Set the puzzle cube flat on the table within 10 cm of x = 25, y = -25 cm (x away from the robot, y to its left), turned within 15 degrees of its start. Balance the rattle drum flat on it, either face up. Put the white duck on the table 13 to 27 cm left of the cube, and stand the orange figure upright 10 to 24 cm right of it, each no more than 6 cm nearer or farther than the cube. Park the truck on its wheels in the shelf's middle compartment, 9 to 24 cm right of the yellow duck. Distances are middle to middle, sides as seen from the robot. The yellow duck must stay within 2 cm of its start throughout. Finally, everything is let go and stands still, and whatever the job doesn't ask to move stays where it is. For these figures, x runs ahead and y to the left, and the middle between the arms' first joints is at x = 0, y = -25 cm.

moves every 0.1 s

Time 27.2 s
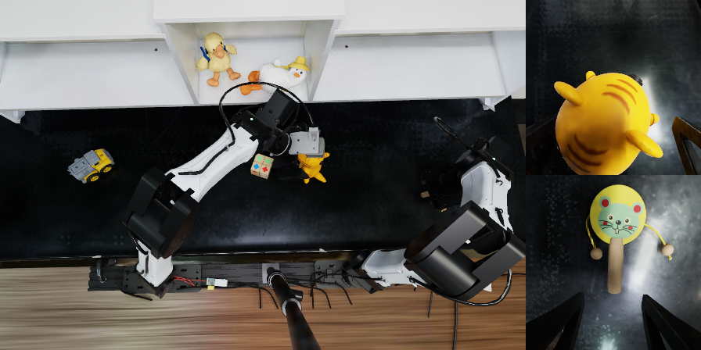C576 R614708290506600504525502403050 L528694311566574484484493402091

L474451511504500497500
L474440523512498497500
L478435531519497497500
L480446535523495502500
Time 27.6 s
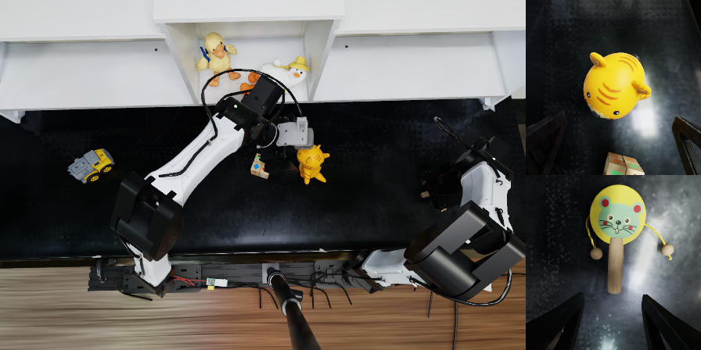C576 R614708290506600504525502403050 L521685314565575487486495401091

L478461539525493508500
L476470541526491511500
L474471543527489513500
L472468545528488513500
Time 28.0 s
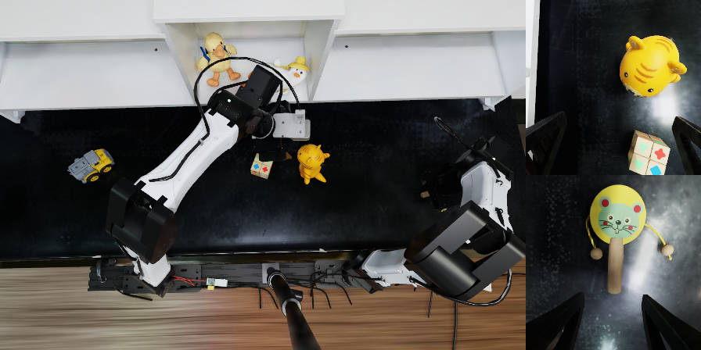C576 R614708290506600504525502403050 L516682323556583504492511401091

L472464547529488513500
L471463548529488513500
L470463548529488513500
L469463548529487514500
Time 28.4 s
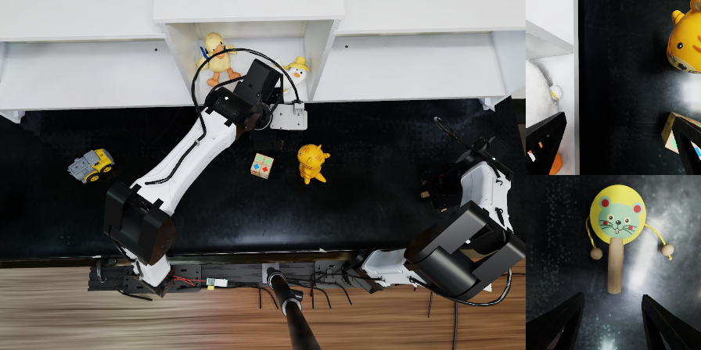C576 R614708290506600504525502403050 L510680333543586526497531405091

L469462547529487514500
L475463537523490510500
L477464534521491509500
L479466533520492507500
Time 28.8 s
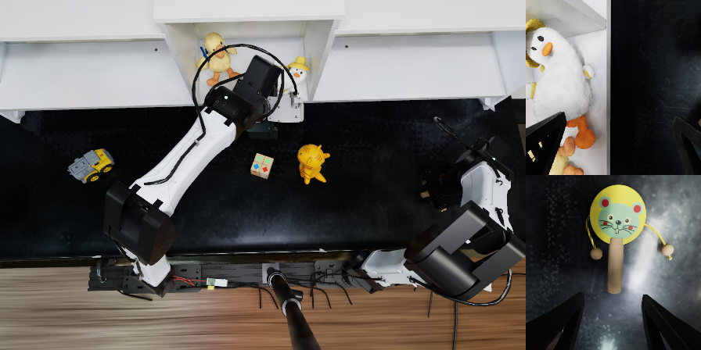C576 R614708290506600504525502403050 L506678341531585543498546411091

L480467533519492507500
L480471529517492506500
L483474526514493505500
L485479523512494504500
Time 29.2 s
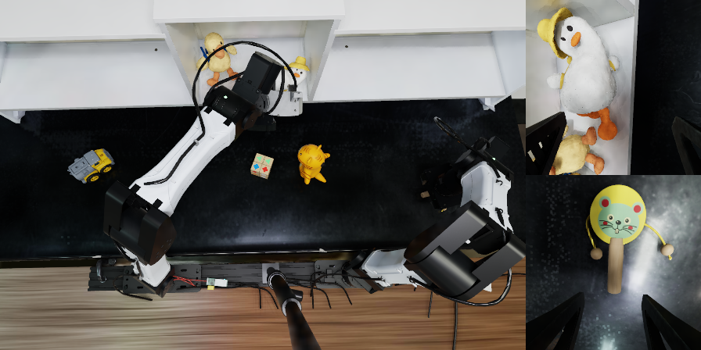C576 R614708290506600504525502403050 L504675346526581553499555417091

L487482521510494503500
L488485521509495503500
L488489520507495503500
L489491520507495503500
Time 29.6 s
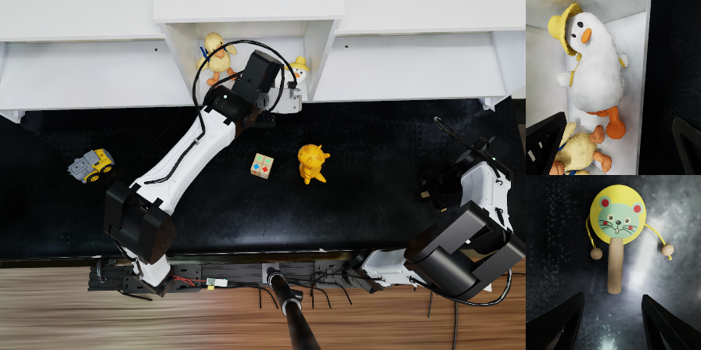C576 R614708290506600504525502403050 L503675349524579557499559419091

L490490518506495503500
L490487515506495502500
L491485513506496502500
L491484513506496501500
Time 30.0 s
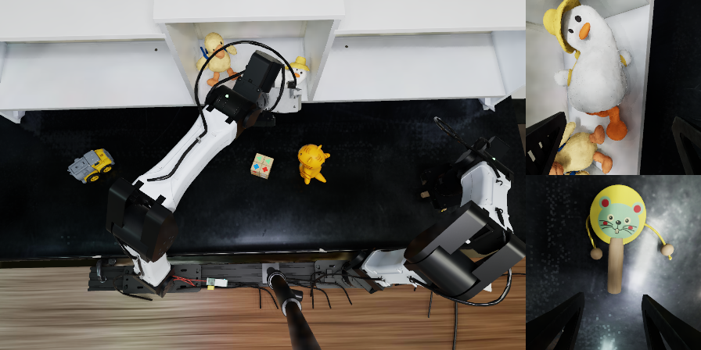C576 R614708290506600504525502403050 L503676350522579557499559419091

L492484513506496501500
L492484512505496501500
L492484512505496501500
L492484512505497501500
L492485512505497501500
L492485512505497501500
L492485512505496501500
L492485512505496501500
L492485512505496501500
L492485512505497501500
L492485512505497501500
L492487510504497501500
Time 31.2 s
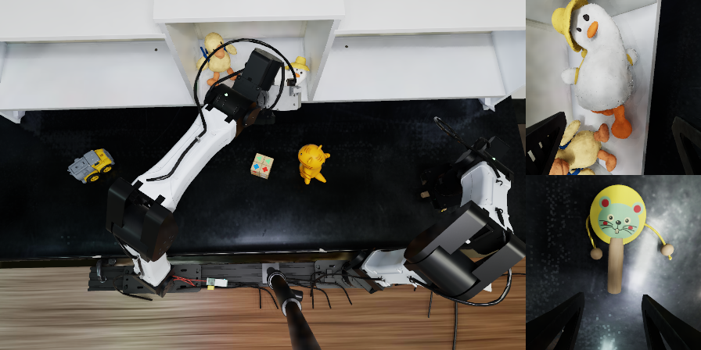C576 R614708290506600504525502403050 L503674351522578559499560420091

L493489508504497501500
L494489508504497500500
L494490508503497500500
L494490507503498500500
L494490507503498500500
L494490507503498500500
L494490507503498500500
L494490507503498500500
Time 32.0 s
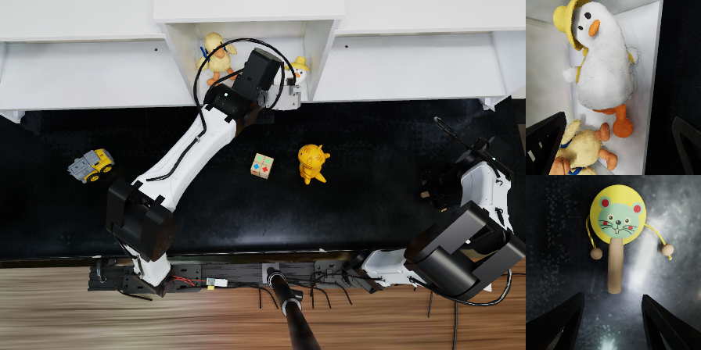C576 R614708290506600504525502403050 L502674351521578559500561421091

L494490507503498500500
L496490507503498500500
L498492504503498500500
L499495502
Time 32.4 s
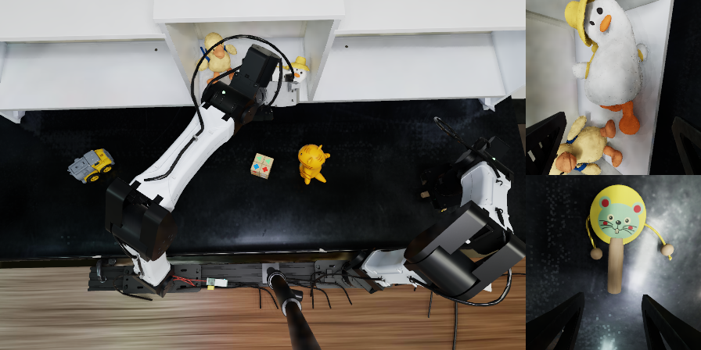C576 R614708290506600504525502403050 L501672353520576561501562422091

L499498501
L500498501
L500498500
L500498500
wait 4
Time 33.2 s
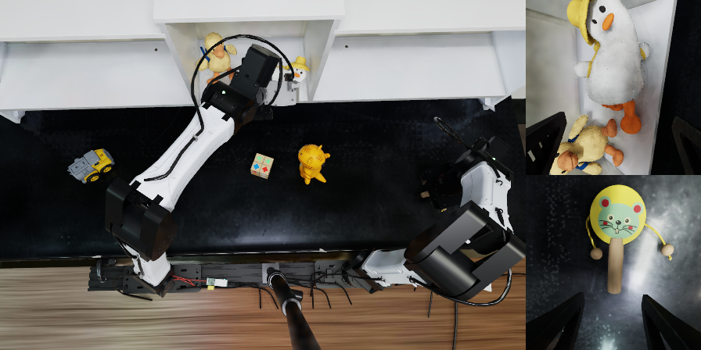C576 R614708290506600504525502403050 L501672353520576562501563422091

hold
hold
R501512499499501501500 L502506506
R501525497 L504512513
R499535494498501503500 L506522519499499501500
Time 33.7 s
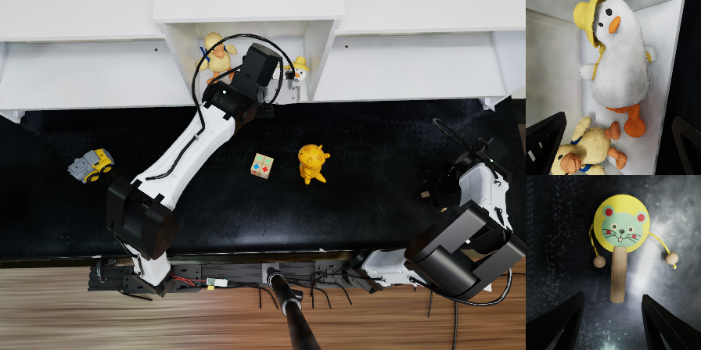C576 R616710291509599506525504403050 L502673355520575563502564423091

R496541491495501505500 L507531524
R495530492495500505460 L506531524
R495518495496500504460 L506528522
R496513493496500503471 L505521520
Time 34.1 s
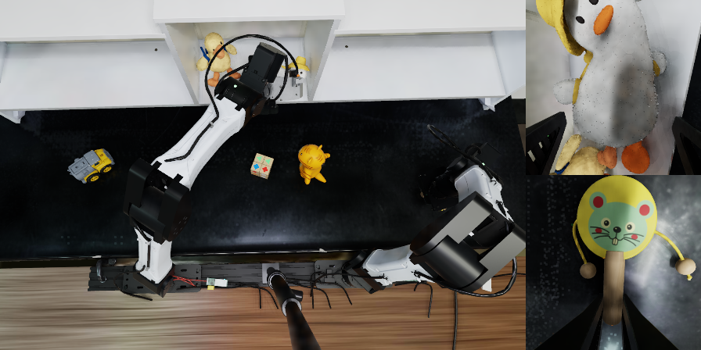C576 R616716290507600506524504403014 L505682362519576562502563422091

R496513493496500503486 L505519518
R495513493496500503487 L502513512
R495513493496500503487 L501508507
R498498496496500503490 L500507504498501500460
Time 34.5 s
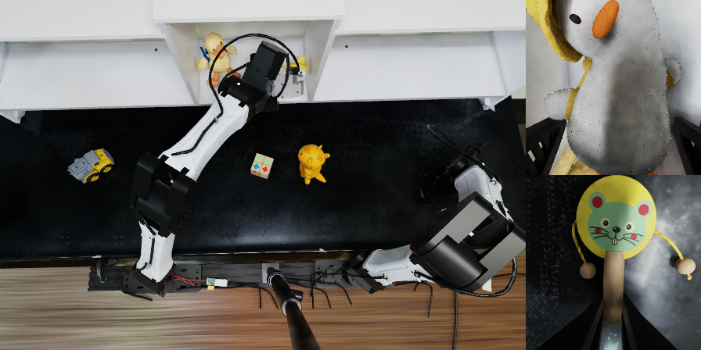C576 R616716290507600506524504403014 L505684365518575563503564423081

R500484498497500502490 L500507504499501500460
R503482501 L501508503498501500460
R508473506 L502508501498501500460
R509464507503500496490 L502508501498501500460
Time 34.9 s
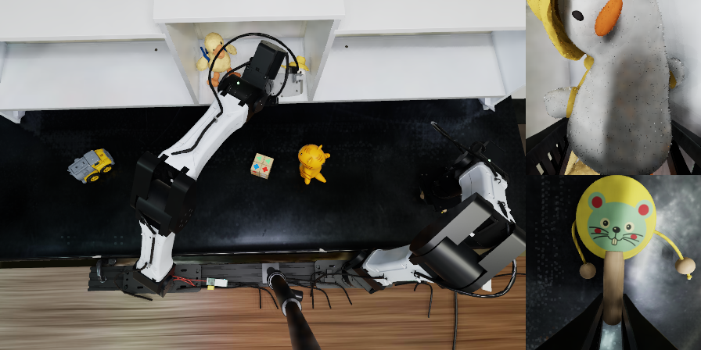C576 R614712288503600501524500403014 L505684365518575563502564423070

R509469507504500496490 L502507501498501500460
R510479507504500496490 L502507501
R507490505 L502497497
R505494504 L501487492
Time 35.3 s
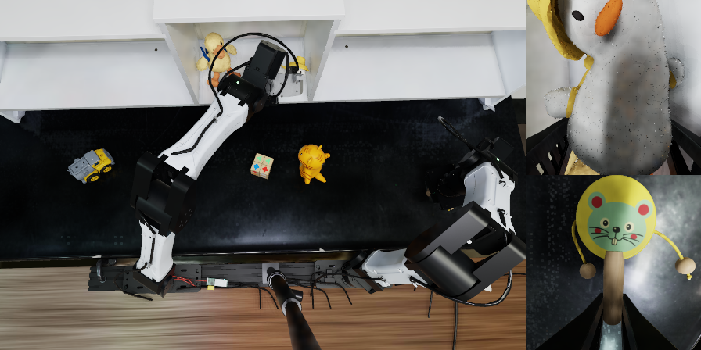C576 R615707289505600504524502403014 L505684365517576563502563423070

R505494504 L500481481
R505494504 L500475472
R505494504 L497473462
R505494504 L498475456
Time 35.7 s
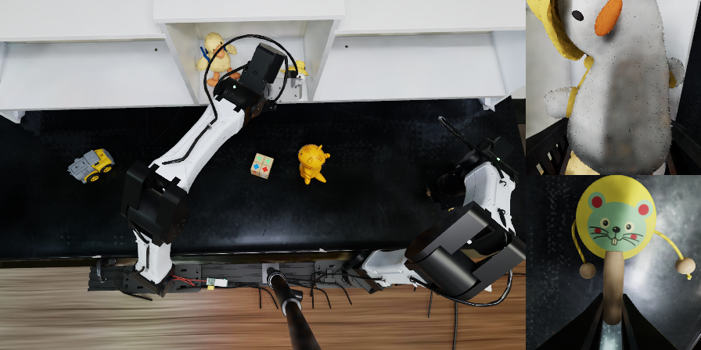C576 R615707289505600504524503403014 L504679358518576562501563422070

R504495504 L498485467
R503497503 L497492471
R501499501 L496497472
L496496470
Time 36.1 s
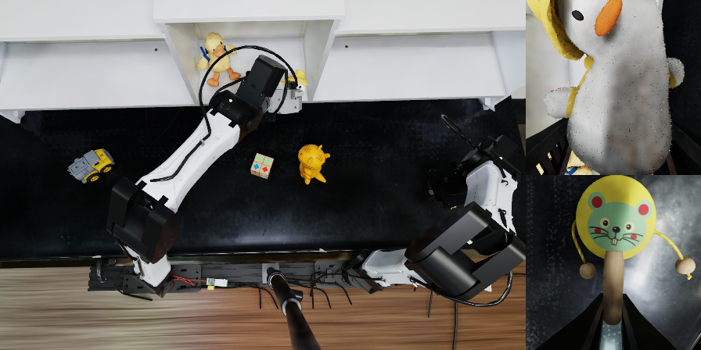C576 R616706290506600505524503403014 L503677350518577562501563422070

L498492476
L498491480
L497495482
L497498481
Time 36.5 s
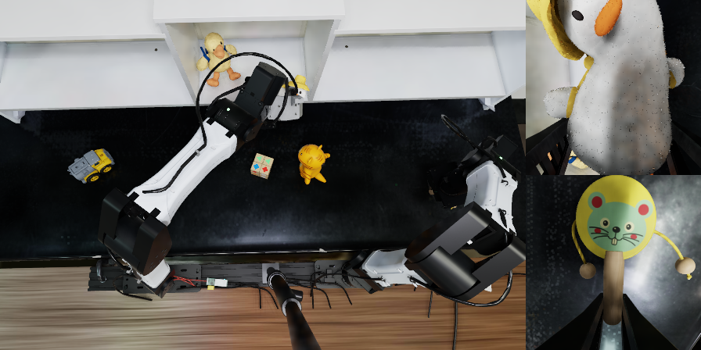C576 R616706290506600505524503403014 L502674345518576562501563423070

L498498482
L498497483
L497496483
L497497482
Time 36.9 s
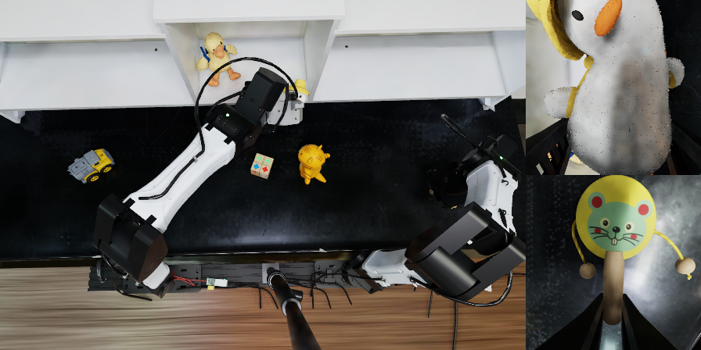C576 R616705290506600505524503403014 L502673342519576563501564423070

L497498485
L497500487
L497501490
L498502490
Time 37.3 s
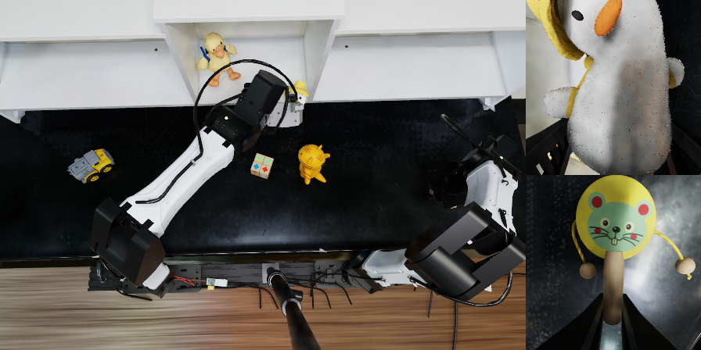C576 R616705290506600505524503403014 L502673341519575563502564423070

L498501490
L498501490
L498501491
L498501490
L498501491
L498501491
L498501491
L498501491
L498501490
L499500492
L499500495
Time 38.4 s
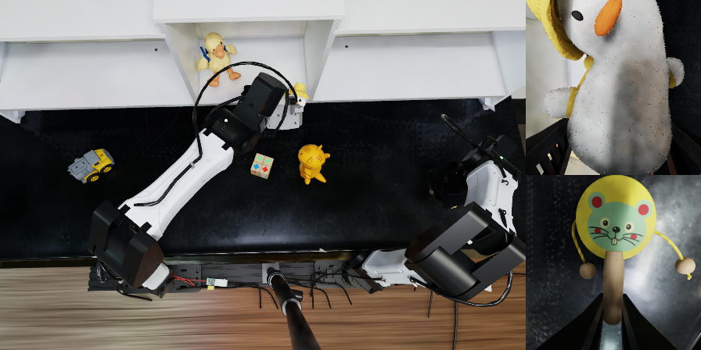C576 R616705290506600505524503403014 L502673340519576562502563423070

L499501497
L499501497
L499501497
L499500497
L499500497
L499501497
L499501497
L499501497
L499501497
L499501497
L499500498
hold
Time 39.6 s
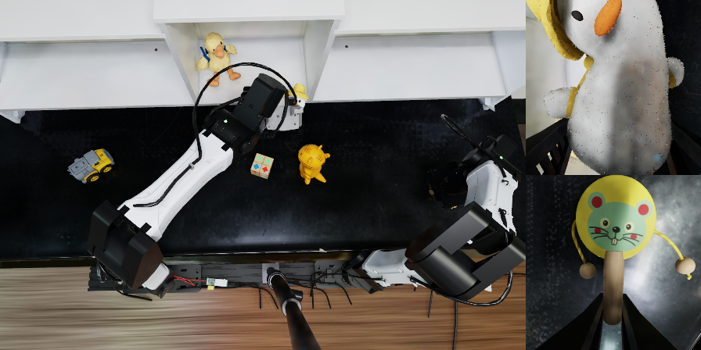C576 R616706290506600505524503403014 L502673339518576562502563422070

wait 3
R490499497500497500490 L491505494498502502490
R479498494500494500490 L482510490496504504490
R467497489500490500490 L473515485493508506490
R457496485500488500490 L468517486492510507490
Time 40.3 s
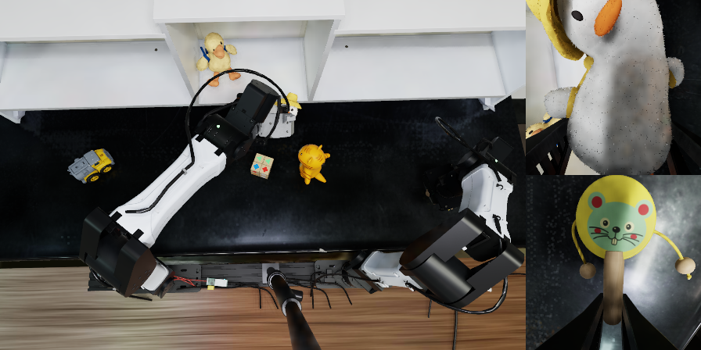C576 R612704288506600505529503404014 L495676335516580558497559419070

R453497485499487500490 L466518485491512507490
R453498485499486500490 L468519484491513506490
R453500484499486500490 L469519482490514506490
R454500483499487500490 L470520482490515506490
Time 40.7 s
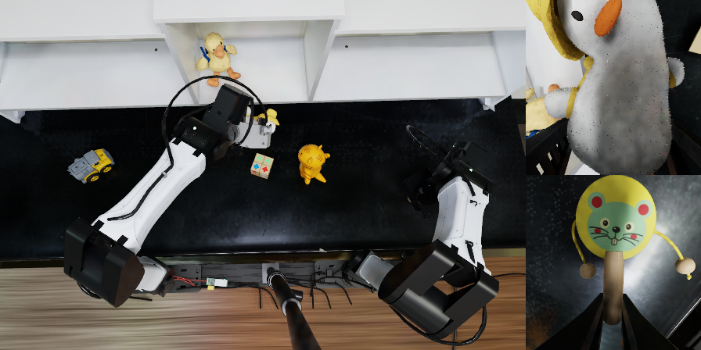C576 R598702285506600506542503410014 L483682329513587547486549414070

R455501483499487500490 L471520482490515506490
R456501483499488500490 L470520482490515506490
R457502482499488500490 L470520482490515506490
R458503481499489500490 L470519483490515506490
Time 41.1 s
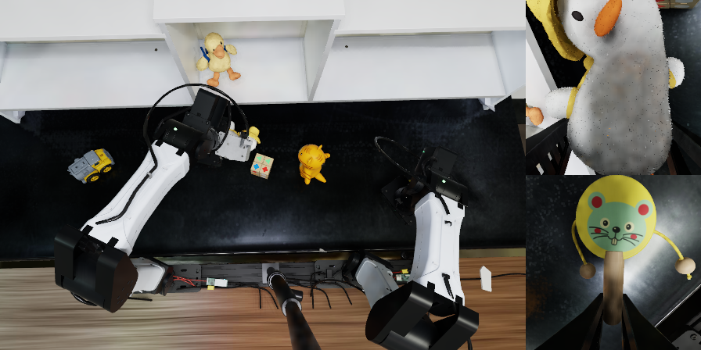C576 R584700281505600507557504418014 L471688323509593536473537411070

R458503481499490500490 L470520483490515505490
R459503481499491500490 L469520483490515505490
R460503482499492499490 L470523482490515505490
R462504482499492499490 L472525483491515504490
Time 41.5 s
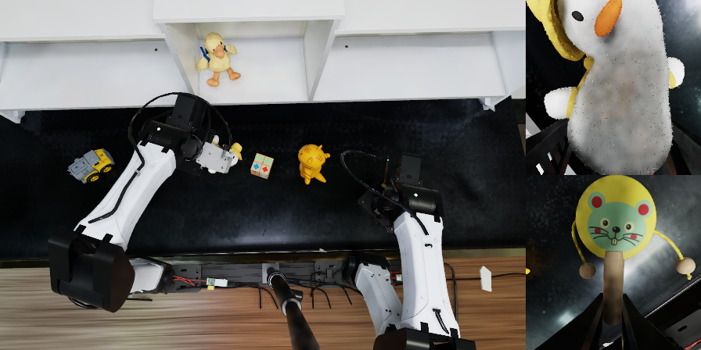C576 R569698278502600509570505429014 L460695318505597524461524411070

R463505482499493499490 L478532485492514502490
R464505482499494498490 L483537488493512501490
R464504483498494498490 L491537494495510499490
R466504484499495498490 L497536496496507498490
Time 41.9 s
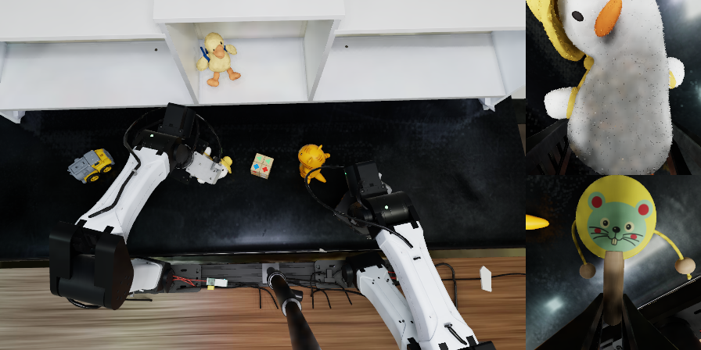C576 R554697274500600508581504441014 L454704315504598521453520414070

R467503487500495498490 L500528497495505498490
R466502489500495497490 L501519496495504498490
R466500492501495497490 L501512499496503498523
R465497496502495498490 L501512499496502498523
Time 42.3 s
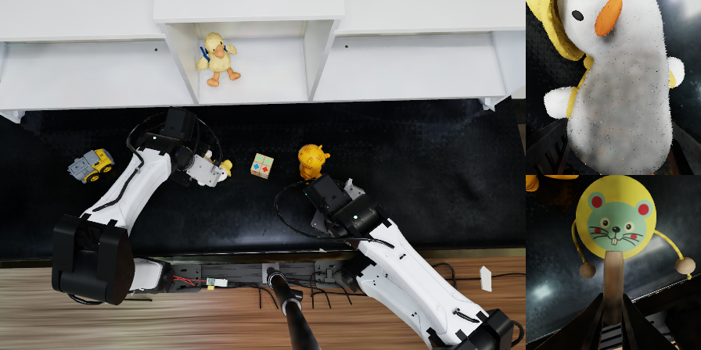C576 R542698270501600505588501453014 L454707314504598519451519415082

R464495500503494499490 L501512499496502498518
R462494502504492500490 L501512499496501498500
R460494506504491500490 L501511499496501498500
R460495507504490500490 L501511499496501498500
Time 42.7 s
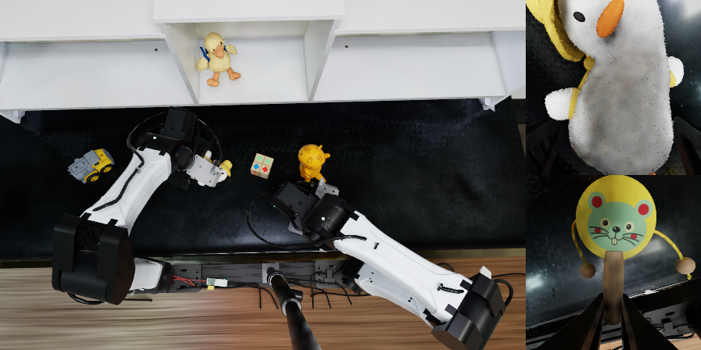C576 R528697270502600505594500465014 L454708314504598519451518415091

R461495512504488500490 L500500497497501498500
R463495515504487500490 L499488496497501498500
R466495522504485500490 L498474496
R470496527503484500490 L499461502501501498500
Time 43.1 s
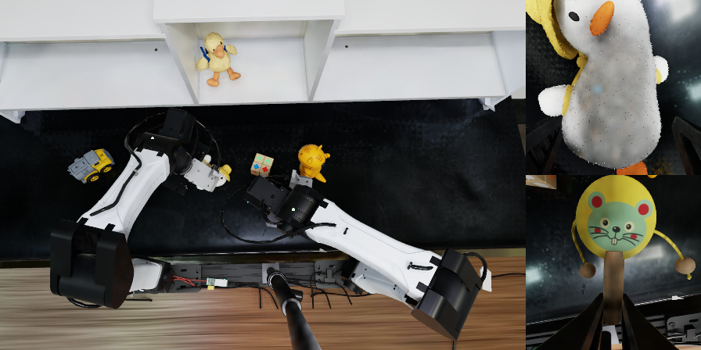C576 R516696275500600506597501477014 L453705309502599513451512414091

R475497533503483500490 L500453509505501498500
R480497536503484499490 L500453510505501498500
R483498538502484499490 L493459510503499497500
R483498539502484500490 L486464512502496496500
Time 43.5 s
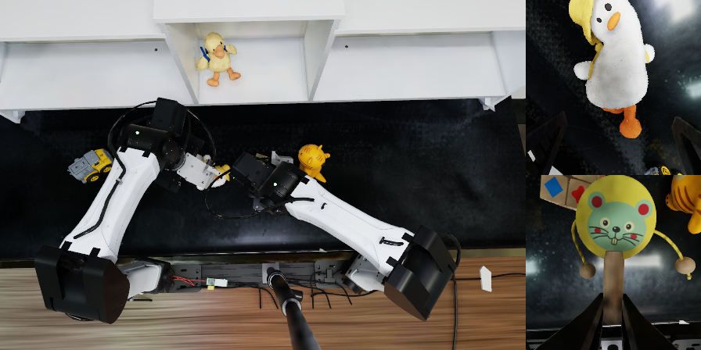C576 R509695287499600506600501491014 L451691309502599514452513413091

R483501538502484500490 L475477516500492493500
R482503536501483500490 L470487519499490491500
R486512526501487500490 L467495520497489489500
R491519516501490501490 L467500519495490488500
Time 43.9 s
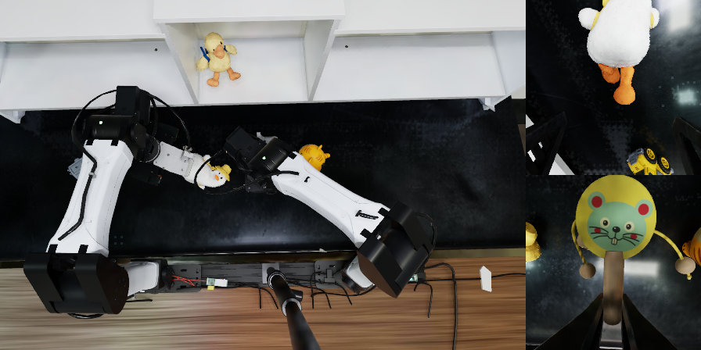C576 R503697299498600508600502504014 L438687312505599513467514406091

R497515505500494500490 L467502519494490488500
R501510499499496499490 L468501521495490488500
R504508496498498498490 L467501522497489487500
R504508496 L466501522498488487500
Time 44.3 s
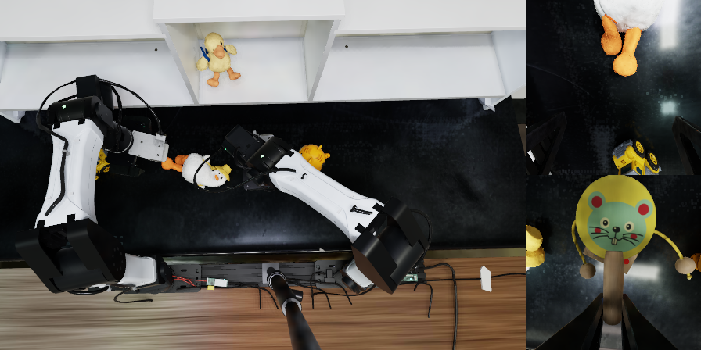C576 R502699301496600508600503508014 L425687316512599507484509402091

R504507496 L465502521498488486500
R504507496 L465502521499488486500
R504507496 L464503516500487486500
R504507496 L463503512500486486500
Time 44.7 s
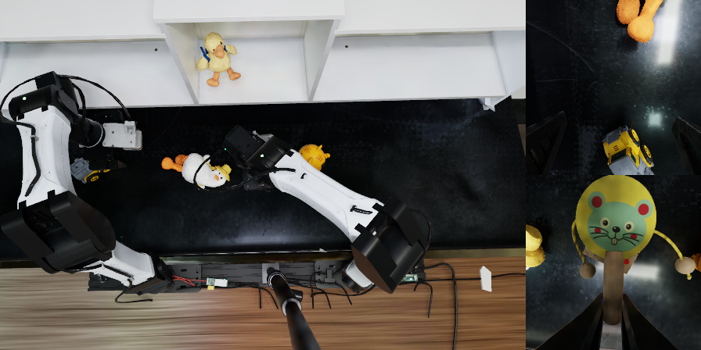C576 R502699301496600508600503508014 L412688319521598506502505400091

R504507496 L463502504501486485500
R504507496 L463503500502486485500
R504507496 L464503496504486486500
R503505497 L464502496505485486500
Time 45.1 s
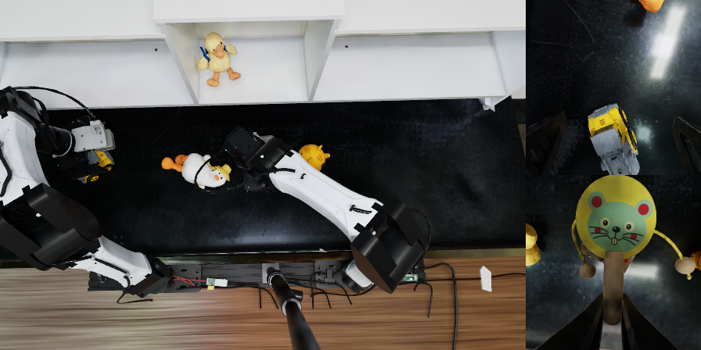C576 R502700300497600507600502508014 L398689315531595509522503402091

R501503499 L464502495506485486500
L463503495506485486500
L462503495507485486500
L464503497507486487500
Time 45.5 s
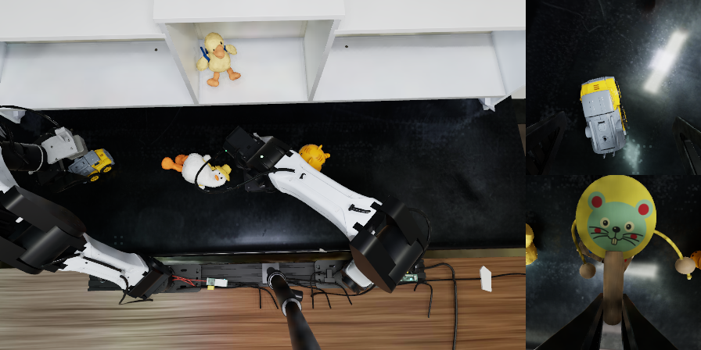C576 R503700300498600507600502508014 L386689309538591517540501408091

L473503501507490490500
L477504503507492492500
L480504503506492492500
L479505502506492492500
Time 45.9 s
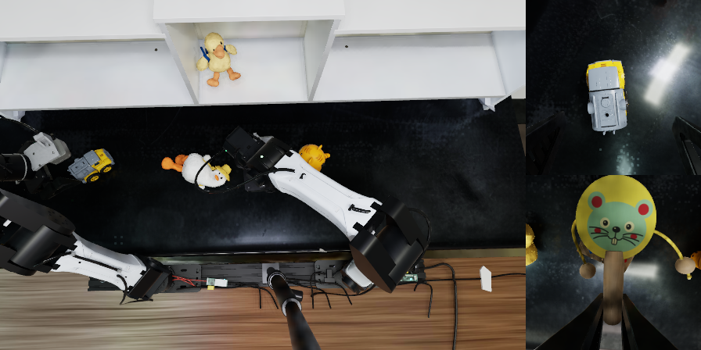C576 R503700300498600507600502508014 L379690306541588524550500413091

L480505502506492492500
L483505503505494493500
L487506506505495494500
L490509507505496495500
